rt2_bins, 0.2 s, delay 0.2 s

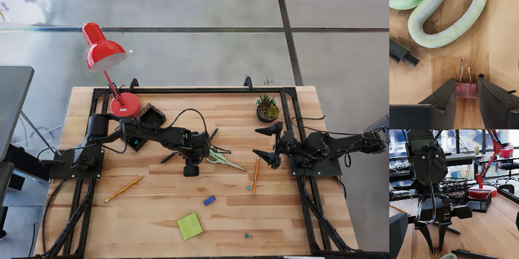R 30 -220 192, 24 97 1, 97 -24 -7, 80. L 20 -2 13, -2 -34 -94, -100 4 1, 14. Camera -305 23 1026, 42 -2 -91, -2 -100 1

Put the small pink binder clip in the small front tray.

0 128 128 128 128 128 128 0 127 130 141 128 128 128 255
